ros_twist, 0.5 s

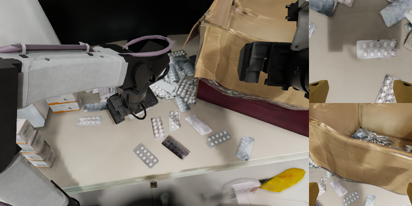R 269 -173 309, 84 2 -55, 1 -100 -1, 94. L 306 133 82, 34 22 -92, 63 -78 4, 70. Camera -57 -6 573, 62 12 -78, 14 -99 -5

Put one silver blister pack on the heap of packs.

right_twist: {linear: {x: 0.000, y: 0.000, z: 0.000}, angular: {x: 0.00, y: 0.00, z: 0.00}}
right_gripper: {position: 0.094}
left_twist: {linear: {x: -0.099, y: -0.062, z: -0.033}, angular: {x: -0.07, y: 0.06, z: 0.15}}
left_gripper: {position: 0.071}
